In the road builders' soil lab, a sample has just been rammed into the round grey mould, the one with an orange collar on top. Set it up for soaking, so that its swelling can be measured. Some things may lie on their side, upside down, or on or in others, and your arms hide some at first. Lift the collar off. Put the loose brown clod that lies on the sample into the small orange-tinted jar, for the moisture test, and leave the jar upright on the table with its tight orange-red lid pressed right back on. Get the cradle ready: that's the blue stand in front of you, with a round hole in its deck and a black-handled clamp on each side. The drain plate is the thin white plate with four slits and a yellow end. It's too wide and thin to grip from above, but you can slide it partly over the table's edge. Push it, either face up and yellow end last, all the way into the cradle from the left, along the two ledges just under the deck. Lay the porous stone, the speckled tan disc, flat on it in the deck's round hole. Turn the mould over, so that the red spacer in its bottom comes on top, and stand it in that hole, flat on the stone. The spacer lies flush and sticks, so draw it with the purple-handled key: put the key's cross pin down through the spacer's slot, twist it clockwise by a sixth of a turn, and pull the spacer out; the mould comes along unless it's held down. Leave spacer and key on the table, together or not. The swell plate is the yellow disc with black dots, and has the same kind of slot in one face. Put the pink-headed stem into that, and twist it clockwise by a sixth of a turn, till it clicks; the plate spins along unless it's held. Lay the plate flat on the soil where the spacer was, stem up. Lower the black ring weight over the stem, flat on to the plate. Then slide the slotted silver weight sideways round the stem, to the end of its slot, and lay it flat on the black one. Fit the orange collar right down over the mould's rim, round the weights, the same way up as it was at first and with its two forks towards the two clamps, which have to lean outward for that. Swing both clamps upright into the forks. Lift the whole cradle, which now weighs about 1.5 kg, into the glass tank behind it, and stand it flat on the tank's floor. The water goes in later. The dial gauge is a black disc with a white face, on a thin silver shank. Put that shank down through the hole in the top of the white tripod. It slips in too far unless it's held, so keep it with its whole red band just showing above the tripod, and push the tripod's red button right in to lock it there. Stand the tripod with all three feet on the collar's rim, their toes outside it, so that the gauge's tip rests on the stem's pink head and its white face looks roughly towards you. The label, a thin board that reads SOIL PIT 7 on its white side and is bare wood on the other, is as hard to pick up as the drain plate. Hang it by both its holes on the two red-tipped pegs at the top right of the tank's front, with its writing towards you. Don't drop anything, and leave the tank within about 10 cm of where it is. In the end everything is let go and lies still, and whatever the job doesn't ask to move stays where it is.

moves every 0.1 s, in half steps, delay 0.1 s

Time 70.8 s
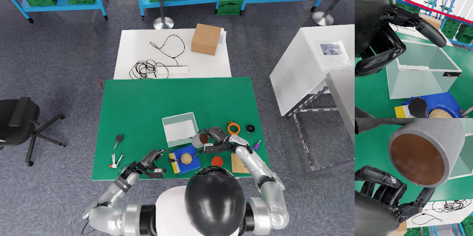C565 R534749330433573492461473588071e616754270 L484759304587549494481520404091e404754236

R411480456501480540490 L470484508476476443500
R411484454501480540490 L476486506478476443500
R413490455500482538490 L484484503478476443500
R413492455500482538490 L490482503476478443500
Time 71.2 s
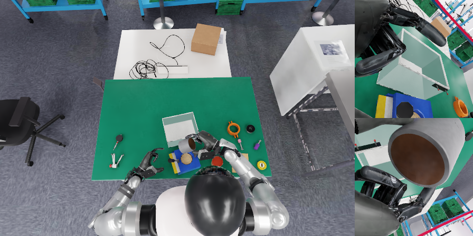C565 R516744321416551483459460582071e605759268 L478755306599509505504507400093e412758227

R421496459502484536490 L498480498478480445500
R427498463502484532490 L502478496479482449500
R446500471500488524490 L504482496484486463505
R459498479499492518490 L506486496488490475505
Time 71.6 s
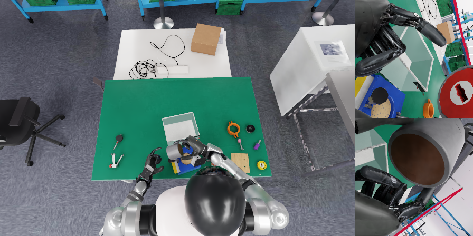C565 R501743313408530474461448576071e593761266 L478751306595475520517487402094e423762219

R479500489501496508490 L504494496495496486500
R492502497 L502498496
hold
hold
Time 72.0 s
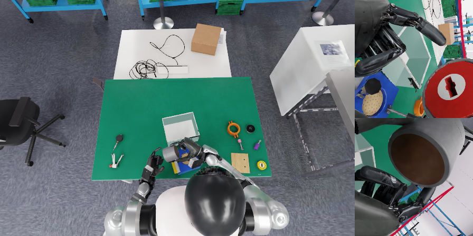C565 R497743311407525472462446575071e589762265 L478750306592467523518483403095e428763217

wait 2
L512496503
L526492506
L535488508
L535488508
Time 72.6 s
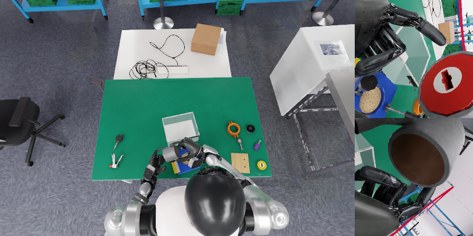C565 R497743311408525472462446575071e589762266 L481749307592468523518482403095e430763217

L533488508
L531490508
L516494505500500500460
L506498504500500500460
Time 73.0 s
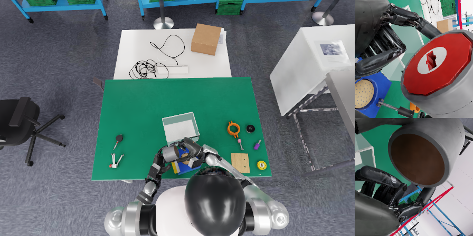C565 R497743311408525471462446575071e589762266 L487747308592467523518482403087e434765219

L502498500500500500460
L498500502500498500460
L498500502500498500460
L498500502500498500460
